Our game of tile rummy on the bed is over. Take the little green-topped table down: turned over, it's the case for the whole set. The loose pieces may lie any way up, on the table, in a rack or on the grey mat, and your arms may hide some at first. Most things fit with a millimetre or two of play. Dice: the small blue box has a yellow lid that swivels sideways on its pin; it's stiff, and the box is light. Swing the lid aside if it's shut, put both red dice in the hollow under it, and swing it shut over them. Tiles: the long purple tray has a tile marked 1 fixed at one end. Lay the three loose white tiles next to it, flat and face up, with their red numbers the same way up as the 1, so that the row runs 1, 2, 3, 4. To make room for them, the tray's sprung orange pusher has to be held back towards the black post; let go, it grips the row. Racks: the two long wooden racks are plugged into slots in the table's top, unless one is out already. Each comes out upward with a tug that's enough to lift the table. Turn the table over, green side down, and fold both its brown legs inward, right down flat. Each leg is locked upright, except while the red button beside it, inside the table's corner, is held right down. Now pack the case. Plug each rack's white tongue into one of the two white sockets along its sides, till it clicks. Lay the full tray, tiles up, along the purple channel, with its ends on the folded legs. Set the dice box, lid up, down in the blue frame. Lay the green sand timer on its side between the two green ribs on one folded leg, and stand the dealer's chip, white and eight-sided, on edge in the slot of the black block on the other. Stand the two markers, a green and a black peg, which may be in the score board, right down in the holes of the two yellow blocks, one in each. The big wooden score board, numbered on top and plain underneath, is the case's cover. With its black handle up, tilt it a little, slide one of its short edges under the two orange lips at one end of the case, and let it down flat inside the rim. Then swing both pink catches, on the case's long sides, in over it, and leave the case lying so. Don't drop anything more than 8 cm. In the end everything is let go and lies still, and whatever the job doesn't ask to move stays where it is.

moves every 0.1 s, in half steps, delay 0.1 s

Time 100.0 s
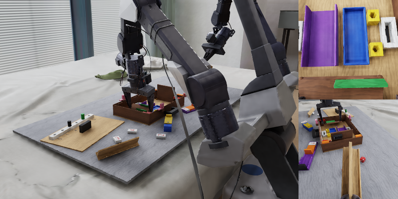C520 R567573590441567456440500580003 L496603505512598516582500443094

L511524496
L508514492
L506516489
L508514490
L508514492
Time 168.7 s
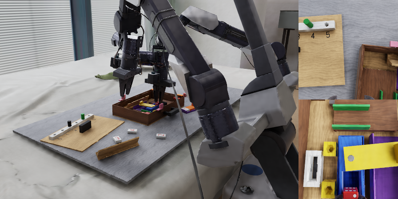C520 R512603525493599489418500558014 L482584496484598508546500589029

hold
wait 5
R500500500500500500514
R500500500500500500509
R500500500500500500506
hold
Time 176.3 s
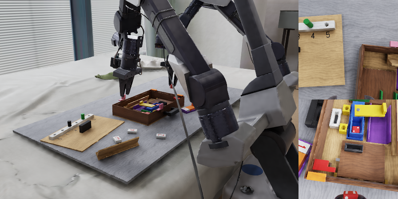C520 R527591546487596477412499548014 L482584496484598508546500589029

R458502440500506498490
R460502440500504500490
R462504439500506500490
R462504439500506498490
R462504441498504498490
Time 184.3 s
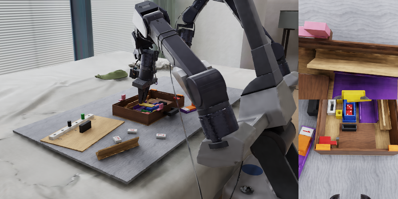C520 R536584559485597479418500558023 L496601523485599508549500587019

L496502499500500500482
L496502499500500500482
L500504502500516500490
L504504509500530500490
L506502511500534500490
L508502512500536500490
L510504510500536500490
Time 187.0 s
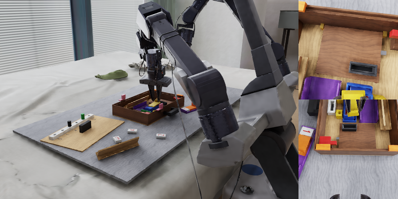C520 R536584559485597479418500558023 L512601527509598515588499452019

L514502493500538500490
L509502496500522502514
L504504499500506500511
L504504499500502500508
hold
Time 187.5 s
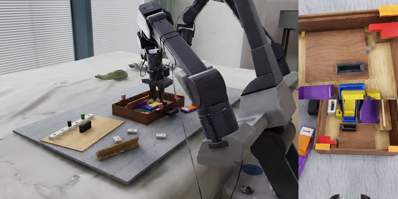C520 R536584559485597479418500558023 L513601526511599513577500437029

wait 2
L500488498
L498474498
L491460486
L480448477
L481460484
L487482493
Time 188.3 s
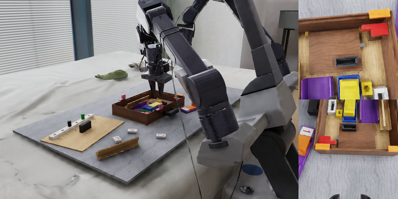C520 R536584559485597479418500558023 L512594523511599513577500436029

L495496497
L497502495
L497502497
L497502497
L497502497
L497504495
L497502497
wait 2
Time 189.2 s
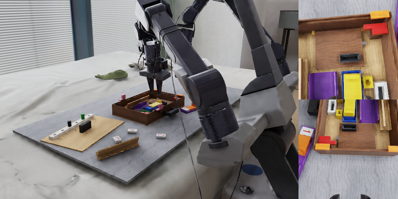C520 R536584559485597479418500558023 L511593523511599514577501436029

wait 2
L475502482500490500500
L450502465500480500500
L433500453498474502500
L453492473500482502500
L456492474502484500500
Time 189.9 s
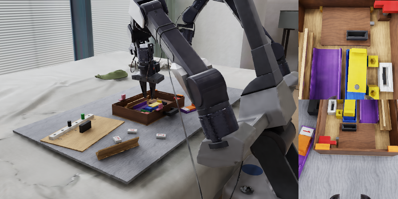C520 R536584559485597479418500558023 L503594516509599512583499445029

L452496467502480500500
L434500453498474502500
L455496472500482502500
L458496475502482500500
L452498467502478500500
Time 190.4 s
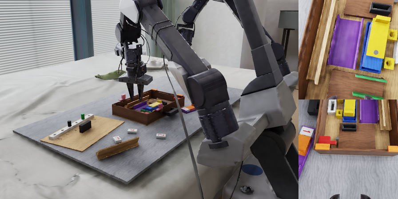C520 R536584559485597479418500558023 L492594509507599514591499458029

L433498453500474502500
L455496470500484502500
L457496472500484502500
L452498467500480500500
L434498455500474502500
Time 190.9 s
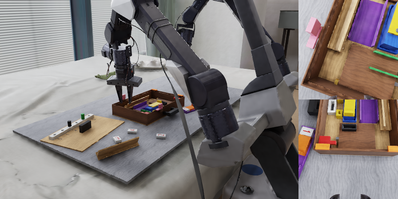C520 R536584559485597479418500558023 L481594501506599514596498473029

L455498472500482502500
L459498473500484502500
L452498467500480500500
L434500453500474502500
L455498470500482502500
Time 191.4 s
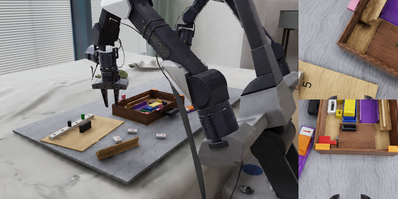C520 R536584559485597479418500558023 L469595492503599514599498490029

L459496473500484502500
L450496469500480500500
L434500453498474502500
L456502468500482502500
L462504469498484500500
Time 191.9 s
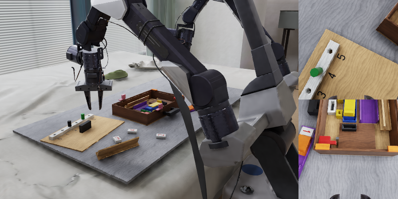C520 R536584559485597479418500558023 L456594484499599514600500507029

L452502465498480500500
L439502458498476502500
L460502469500484500500
L470504477500488500500
L472502478498488500500
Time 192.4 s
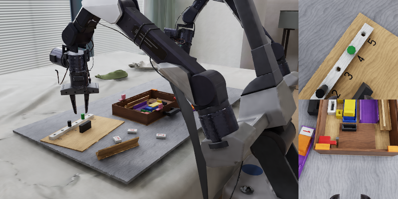C520 R536584559485597479418500558023 L446594476497599513598500521029

L470502479500486500500
L473502482500488500500
L481502484498492500500
L484502488500494500500
L486502491500494500500
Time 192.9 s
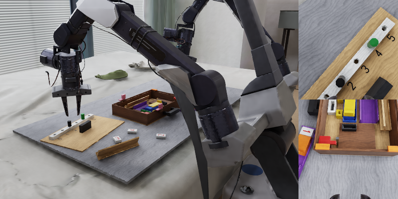C520 R536584559485597479418500558023 L441594472496599512596500529029

L486500489500494500500
L488500491500494500500
L488500491500494500500
L493502494
L497502497
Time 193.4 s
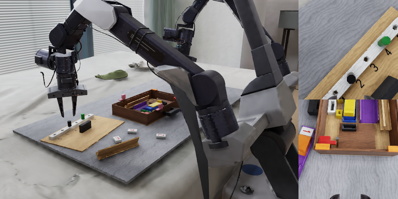C520 R536584559485597479418500558023 L438594470496599512594500533029

hold
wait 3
L495524515
L489548530
L496556526
L503550515
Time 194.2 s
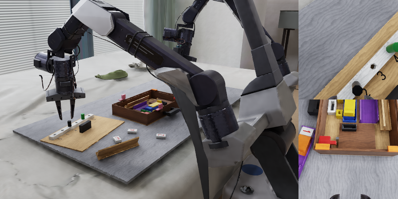C520 R536584559485597479418500558023 L435599473495599513594500534029

L501530506
L501518504
L499506506500502502472
L501502506500502502472
L501500504500502502485
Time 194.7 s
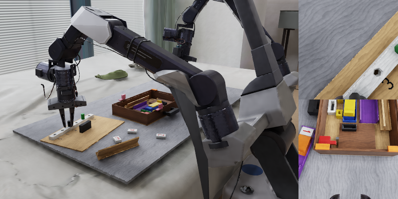C520 R536584559485597479418500558023 L436605473497599512594499534014

L501498504500502502490
L501498504500502500490
L501498504500502500490
L501500504
L501498504
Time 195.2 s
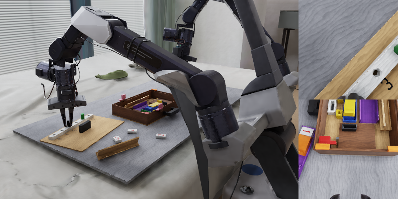C520 R536584559485597479418500558023 L436605474496599512594499534011

L501484504
L501472504
L499460506
L499448506
L510428512502498502490
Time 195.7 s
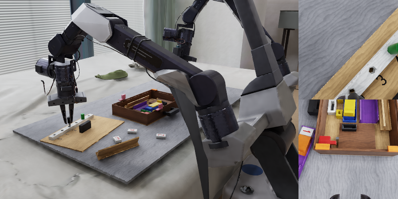C520 R536584559485597479418500558023 L436601473497599511594499534011

L521408517502494502490
L542430532503494505490
L557462539503496505490
L569484540500498500490
L572494538500496500490
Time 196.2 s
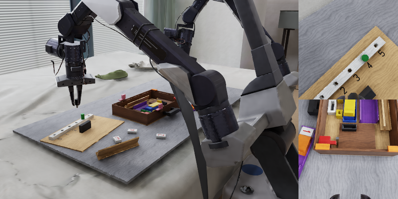C520 R536584559485597479418500558023 L444587478495599512592500540012

L569494540502496502490
L570492538502498500490
L567492539502496500490
L569494540502496500490
L570496538502498500490
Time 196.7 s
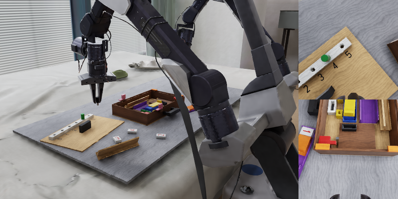C520 R536584559485597479418500558023 L461588486495599511589500546012

L570494538502498500490
L570494538502496502490
L570496538502496502490
L572496538502498500490
L572496538500498500490
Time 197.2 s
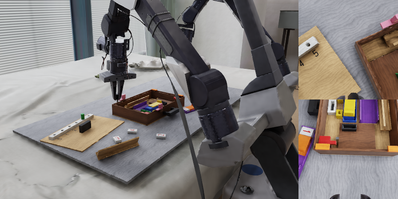C520 R536584559485597479418500558023 L477588494493599510586500551012

L570496538502496500490
L572498536502496498490
L572500534500498500490
L570500536500498500490
L572504536500498500490
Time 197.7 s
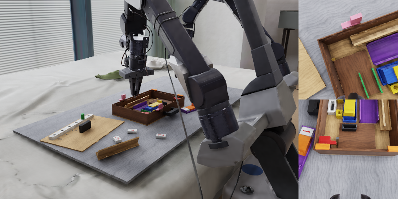C520 R536584559485597479418500558023 L492586503492599511582500557012

L572506536500496500490
L572506534500498498490
L545504520
L524522511500500500490
L513536507
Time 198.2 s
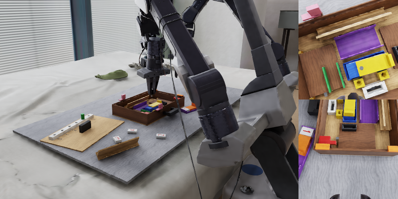C520 R536584559485597479418500558023 L506588510493599511580499560012

L513540505500498502490
L515536499
L512528503498498500490
L511522505
L509514504
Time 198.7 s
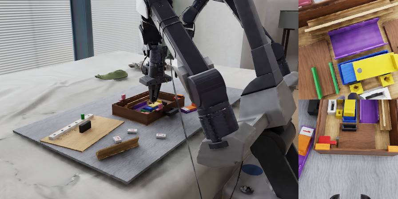C520 R536584559485597479418500558023 L508596510492599510579500562012

L505512503
L503512503
L503516503
L502518498
L502512498
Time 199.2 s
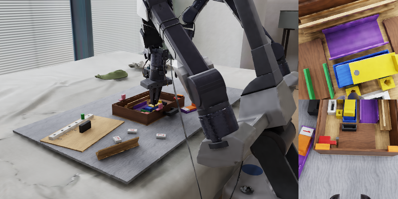C520 R536584559485597479418500558023 L509599511492599510578500562012

L500506498
hold
hold
hold
hold
hold
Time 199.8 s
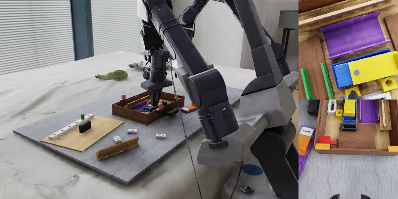C520 R536584559485597479418500558023 L509600511492599510578500562012

L500502498
L501504496
L500504498
L500504500
L500510498
L501514496
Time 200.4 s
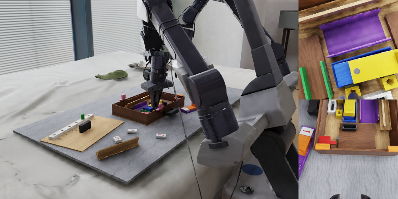C520 R536584559485597479418500558023 L509601511492599510579500562012

L499512496
L499510496
L501510496
L501514496
L500516498
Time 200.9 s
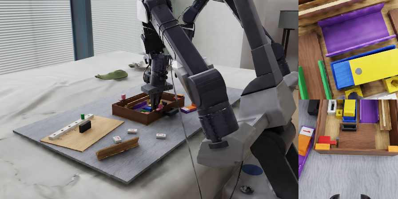C520 R536584559485597479418500558023 L509603510492599511578500562012

L498512498
L499506496
hold
hold
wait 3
L498502498500500500514
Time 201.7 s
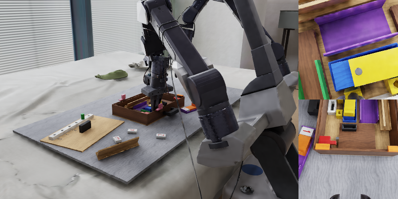C520 R536584559485597479418500558023 L509605510492599511579500562012

L500502498500500500509
L500502498500500500506
hold
L502498502
L502498502
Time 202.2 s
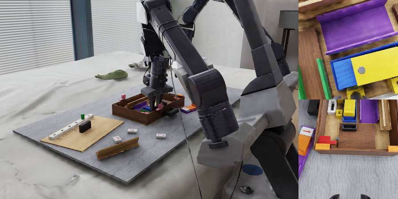C520 R536584559485597479418500558023 L509605510492599510579500562020

L502488502
L502478502
L503456505
L500436508
L473444502504494501508
L446460494506488501508
L436476486503484503505
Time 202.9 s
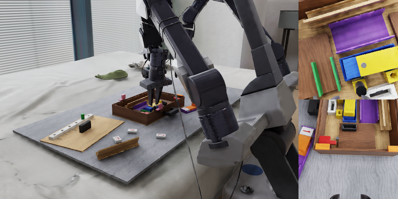C520 R536584559485597479418500558023 L507597508492599509578501563025

L432486481502484502500
L432490483502484500500
L427492480502484500500
L425492480502484500500
L425492480502484500500
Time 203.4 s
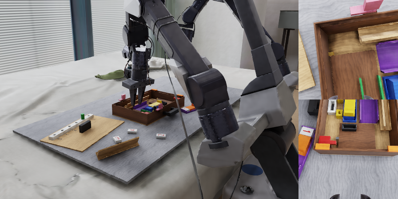C520 R536584559485597479418500558023 L490596502491599507568501573027

L424492481502484500500
L427492480502484500500
L427494480502484502500
L427494480502484502500
L427496480502486500500
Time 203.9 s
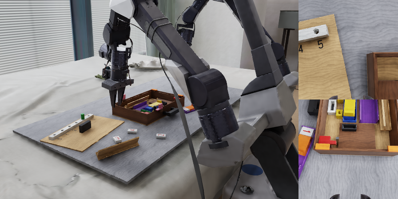C520 R536584559485597479418500558023 L472595496489599507558501582027

L427498478502486500500
L433498479500486500500
L455498488500490500500
L465498492502492500500
L469498493502494500500
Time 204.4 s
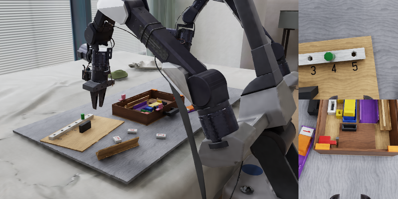C520 R536584559485597479418500558023 L457595491489599506549501587027

L465498492500494502500
L472498496500494500500
L480498498
L484498499502496500500
L484498499
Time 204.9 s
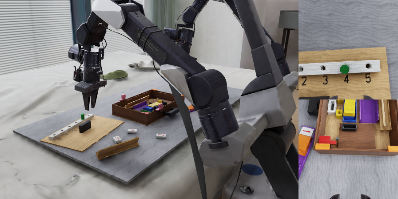C520 R536584559485597479418500558023 L451595489488599505545501590027

L485496501
L485496501502496500500
L487496501
L493498503
L497498503
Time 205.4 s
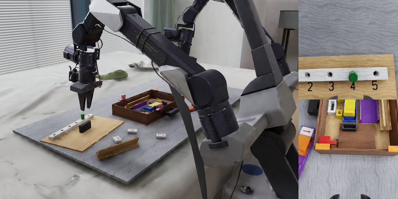C520 R536584559485597479418500558023 L447595488488599505543501590027

L501496504
L501496506
L501494506
L501494506
L499496506
L501496506
L501496504
L501496504
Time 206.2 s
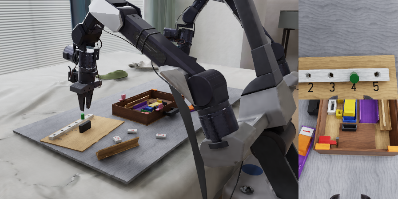C520 R536584559485597479418500558023 L447595488488599505542501591027

L499494506
L501494506
L501494506
L501496504
R508502508513494497516 L485520511
R519504518528490492516 L471544520
R525502516533486489509 L476552515
R524500511531484488500 L494546507498502498500
R524500511531484488500 L501526504
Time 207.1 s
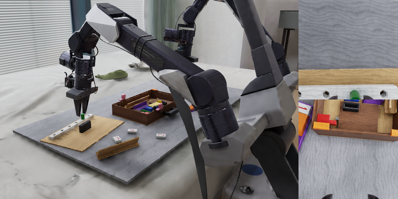C520 R539585564492600498415494552038 L443602489488599505542501591027

R524502513534484487500 L499512506
R524502511534482487500 L496500507502500500473
R524504511532482486500 L498498508502500500473
R524506511532484486500 L498496508502502500486
R526508512532484486500 L501498506502502500490
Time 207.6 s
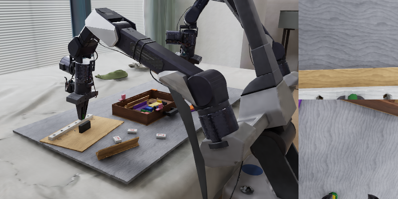C520 R545584570500596528408489539038 L443605490489599505543500590011

R526508512532484486500 L499496506502500500490
R524508511534484487500 L499496504500500500490
R522508511534484487500 L499496504
R524510511532482484500 L501496506
R524510513532484484500 L501482506
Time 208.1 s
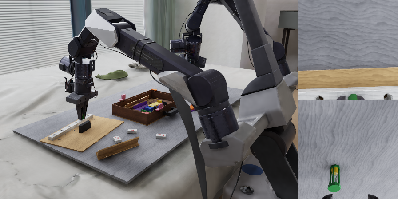C520 R551584575505582557403489523038 L443605490489599505543500590011

R524508513534484487500 L501468506
R524508511534484487500 L501454506
R526508512532484484500 L500446508
R522510511530486486500 L505430513
R520510511527486488500 L515422518503504503490
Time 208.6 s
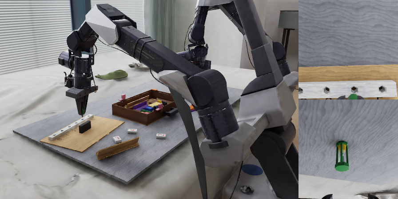C520 R557584580504561579401495509038 L444599489491599503543501590011

R515508507521488490500 L518428520503504503490
R510508500510494494500 L538452531505506503490
R502506498 L560474536503506503490
R500504498 L572484536502508500490
L571484540504508501490
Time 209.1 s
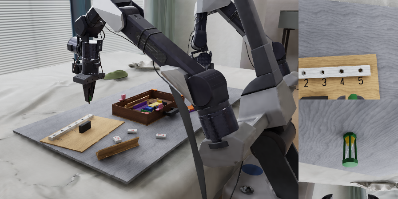C520 R559585582502551586400500503038 L452589493489599504545501589011

L570488538504506501490
L570488538504506501490
L570488538502506500490
L572490538502506500490
L570490538504508501490
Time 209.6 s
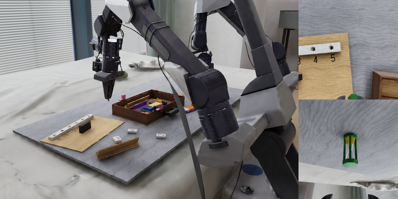C520 R559586582502551586400500503038 L468588499489599504548502588011

L572492536504508501490
L574490537504506501490
L572490536504506501490
L572492536502508500490
L572492536502508500490
